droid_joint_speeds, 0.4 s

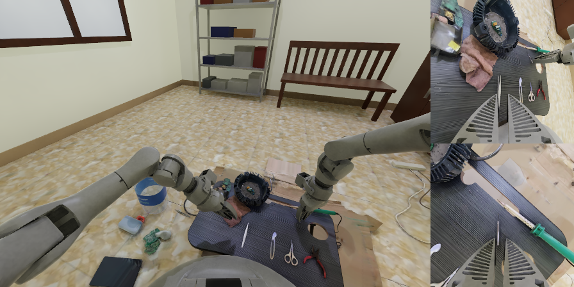R joints 47 -43 -144 -71 111 -43 3, 506 -369 28, 7 2 -100, 33 -94 1, 17. L joints 13 35 46 -89 -114 65 32, 456 -48 113, 6 -62 -78, -32 -76 57, 18. Base. Camera 37 26 727, 84 -1 -54, -1 -100 1

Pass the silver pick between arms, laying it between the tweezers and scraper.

[-0.06, 0.05, 0.01, 0.08, 0.00, 0.02, 0.03, 0.86, 0.00, 0.00, 0.00, 0.00, 0.00, 0.00, 0.00, 0.85, 0.000, 0.000, 0.000]
